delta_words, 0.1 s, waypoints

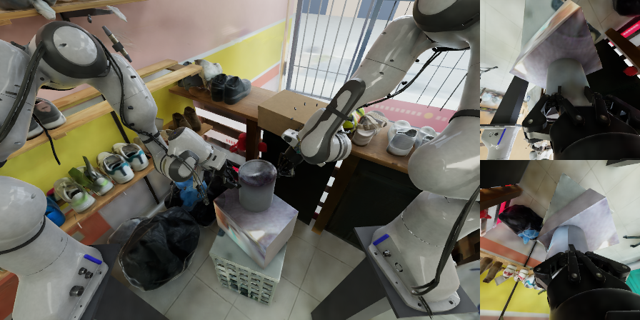R 152 667 607, -41 91 2, 14 9 -99, 0. L -26 675 584, 57 82 9, -13 -2 99, 61. Camera 624, -2 69 73, 100 2 0

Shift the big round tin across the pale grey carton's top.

R left 29 up 6 near 5 tipleft 2 open 1 L right 28 up 15 away 1 tipaway 1 cw 1 tipright 2 open 1
